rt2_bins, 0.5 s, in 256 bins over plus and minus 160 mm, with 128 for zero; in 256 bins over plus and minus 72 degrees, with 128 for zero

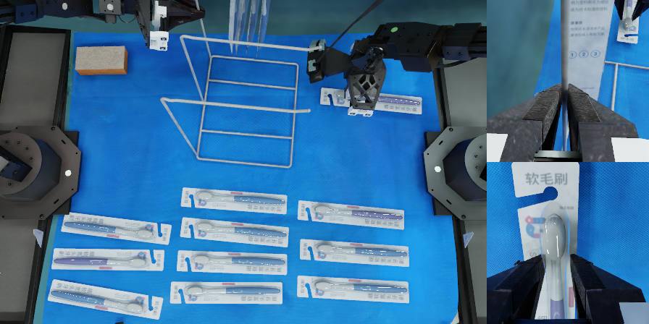R 174 -226 26, -1 -6 -100, 99 -10 -1, 19. L 274 104 175, 8 -96 -25, -100 -8 -1, 2. Camera -162 28 768, 24 -1 -97, 0 -100 1

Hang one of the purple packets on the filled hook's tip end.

0 145 153 192 172 93 116 233 128 128 128 128 128 128 255
